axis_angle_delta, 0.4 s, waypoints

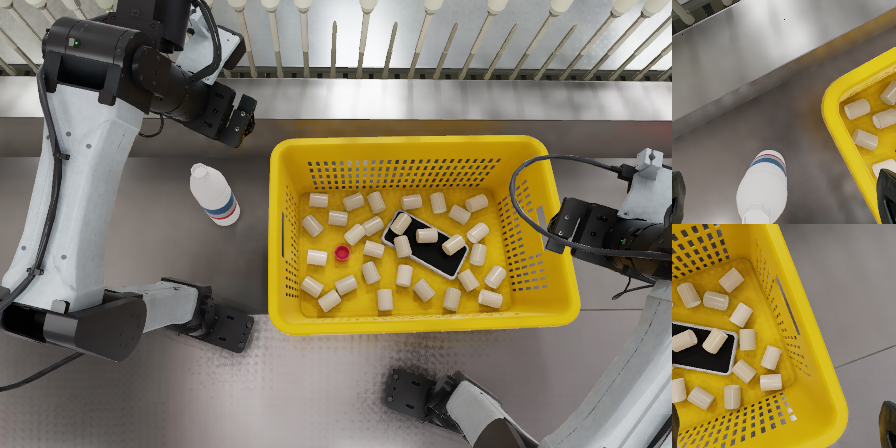R 265 -294 308, 42 -1 -91, 0 -100 1, 98. L 276 248 303, 42 -5 -91, -12 -99 0, 98. Camera -1 -7 830, 31 7 -95, 32 -95 3

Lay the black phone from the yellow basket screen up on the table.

right position: -3.7 -6.7 -3.2; rotation: -0.61 0.79 0.00 12.2
left position: 0.8 -12.9 -5.6; rotation: 0.24 0.19 -0.95 29.5
